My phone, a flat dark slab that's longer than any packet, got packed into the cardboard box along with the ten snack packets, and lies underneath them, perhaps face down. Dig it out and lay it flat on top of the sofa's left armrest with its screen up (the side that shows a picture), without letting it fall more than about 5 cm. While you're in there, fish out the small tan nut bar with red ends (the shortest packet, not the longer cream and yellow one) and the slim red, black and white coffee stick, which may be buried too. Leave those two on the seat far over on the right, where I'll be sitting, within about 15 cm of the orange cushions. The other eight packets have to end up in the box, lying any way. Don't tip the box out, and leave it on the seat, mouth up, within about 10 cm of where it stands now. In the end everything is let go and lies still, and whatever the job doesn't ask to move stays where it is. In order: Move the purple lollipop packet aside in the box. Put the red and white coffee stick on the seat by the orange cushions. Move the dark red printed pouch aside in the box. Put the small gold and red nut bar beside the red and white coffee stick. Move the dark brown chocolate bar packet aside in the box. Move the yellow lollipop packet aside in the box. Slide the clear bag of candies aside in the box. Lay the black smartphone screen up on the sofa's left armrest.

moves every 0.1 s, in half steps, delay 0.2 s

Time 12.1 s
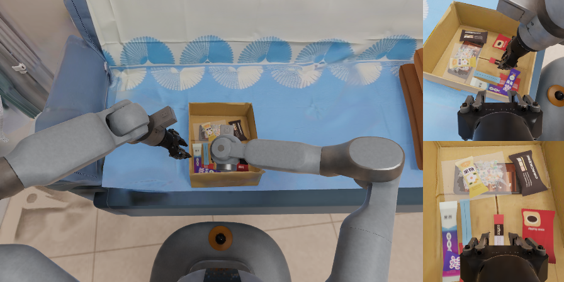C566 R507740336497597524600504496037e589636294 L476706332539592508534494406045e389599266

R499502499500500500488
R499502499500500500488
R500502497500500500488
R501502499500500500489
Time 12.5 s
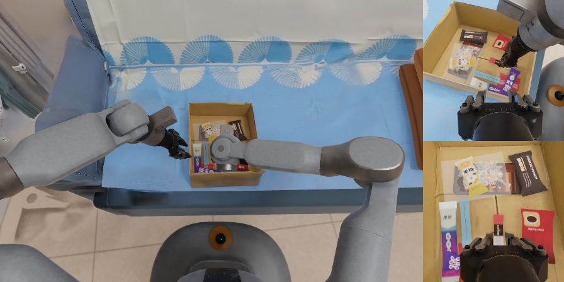C566 R507741336497597524600504496023e589636294 L476706332539592508534494406045e389599266

R501502499500500500490
R501502499500500500494
R501502499500500500494
R504494510500500500494
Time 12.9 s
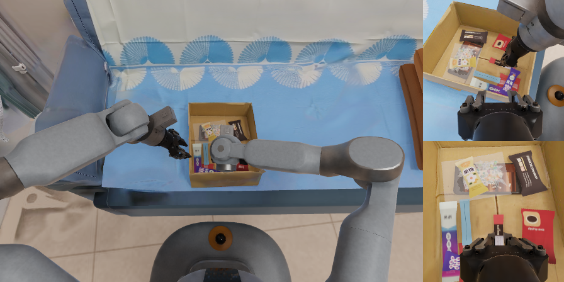C566 R507741336497597525600504496018e589636294 L476706332539592508534494406045e389599266

R509486520500500500504
R513454518
R512426511
R503420506e521476490
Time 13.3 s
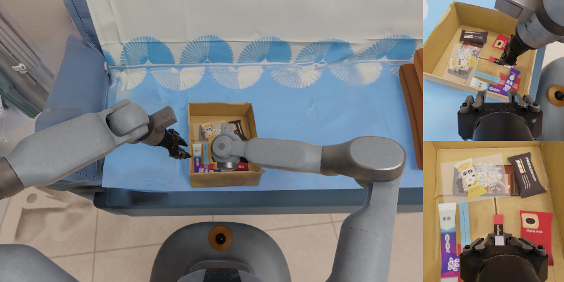C566 R508739337498597524600503496018e590635294 L476706332539592508534494406045e389599266

R501432501e517484491
R499464499
R499484501
hold
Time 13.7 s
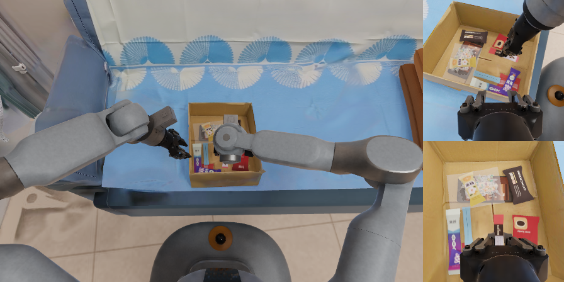C566 R509727338498597524600504496018e593631292 L476706332539592508534494406045e389599266

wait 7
R500480500503500503500
R501462499506500506500
R504418501516502512500 L511506500499494501529e527470509
R507384498523504516500 L523510499497486503529e537462516
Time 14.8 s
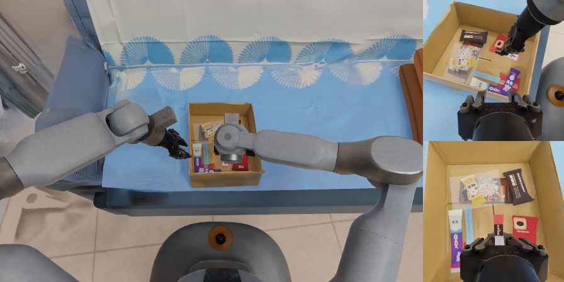C566 R509723337496597525600505496018e596629291 L476706332539592508534494406045e390599267

R545388507523506514500 L544520498493470504521
R584412516521508509500e594488424 L564530497492456503506
R619464526514512503500e592508419 L585536490489452503500e575484555
R629500524504510498500 L590536487489450503500e602468559
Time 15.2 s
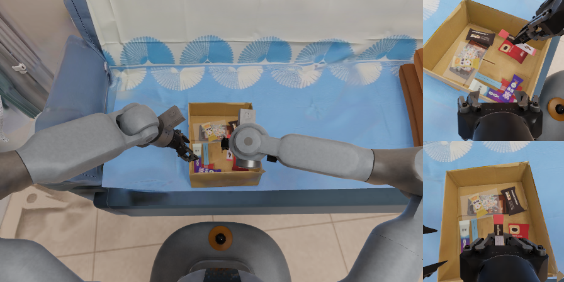C566 R516704339489592539599514494018e608624282 L482709333536593512551492414074e397595271

R636522525501512496500 L585536495493448504500
R639524531501514496500 L583538494492446503500
R639526528500512494500 L589538491492446500500
R642526531500512494500 L590536498496446499500
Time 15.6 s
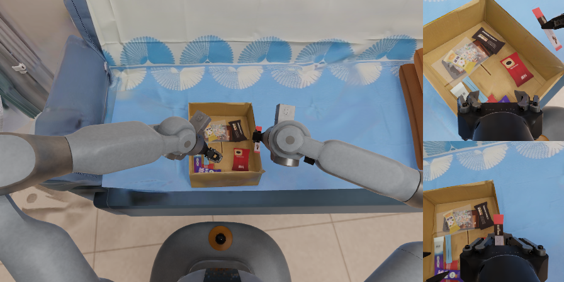C566 R541702344493589544598514488018e623626266 L500716332529594519581487442074e414593282

R642526531501514496500 L586534497496450499500e514640569
R644526529501514496500 L586534494494452497500e493696568
R642526528501514496500 L572530488493466490500
R642526528500514494500 L551526490496484493500
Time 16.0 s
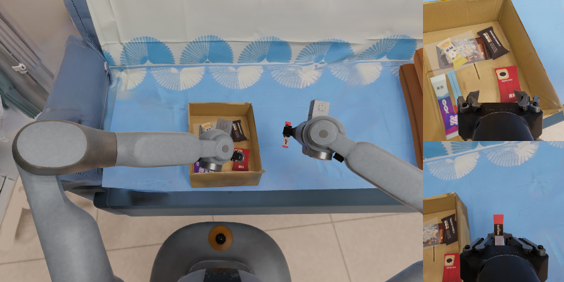C566 R569706350499589546598511481018e632628253 L515723332518595526597488478074e426605293

R642526528500512494500 L516514501499492499500e500554508
R644526529501512496500 L507506498e486560503
R648526528501514496500e507492479 L506500497
R646526526501514493500e503488489 L507498498
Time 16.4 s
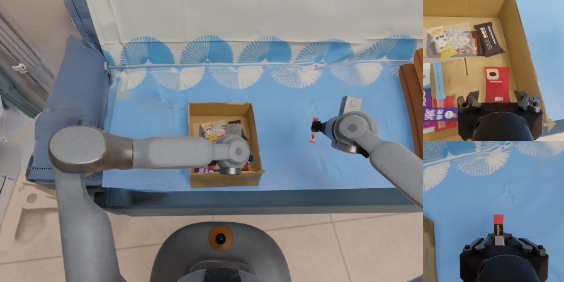C566 R596710357505588547596508474018e636630245 L522727331517595527598485490074e426624298

R648522528501514493500 Le487540499
R645522528501514496500 Le486552497
R648524528501514493500 L504502496
R649526526501514493500 L504500498
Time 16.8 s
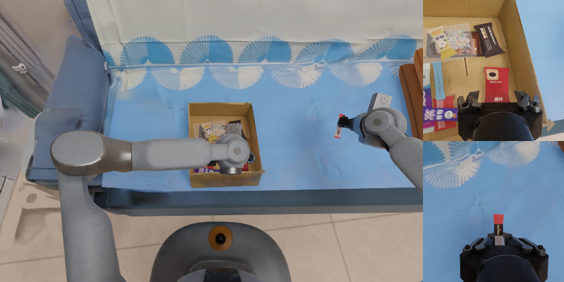C566 R623714363512587548594505467018e636629242 L522727331517595527598485490074e424630298

R643526526500512494500e487490534
R648526525500514494500e483488544 Le494524497
R649528526500512492500 Le494526497
R646534526501512493500 L503502497
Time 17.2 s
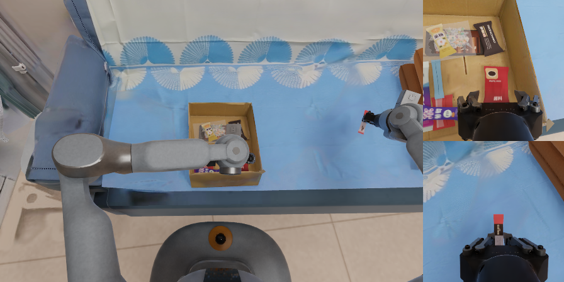C566 R650719369518586548591503460018e635629247 L523727331517595526598485490074e423634298

R626570521500510494500
R614594517497506494500
R581590508496504496500e443556586
R561568500497504494500e446554568
